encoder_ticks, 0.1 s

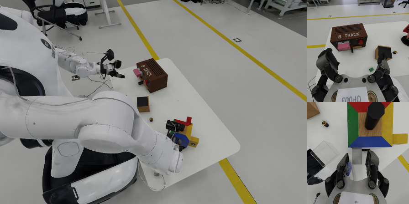R joints 6 -63 -89 -70 17 -23 -29, 497 -304 118, 42 49 -77, 76 -65 0, 53. L joints 112 -42 -62 -119 53 33 2, 399 239 220, 95 -10 -29, -10 -99 0, 120. Camera 281 -559 865, 24 57 -78, 92 -39 0
2111,1326,1032,1253,2238,1783,1721,53,3324,1571,1345,698,2649,2428,2069,120

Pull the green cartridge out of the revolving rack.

2098,1321,1038,1267,2243,1779,1725,50,3324,1571,1345,698,2649,2428,2069,120
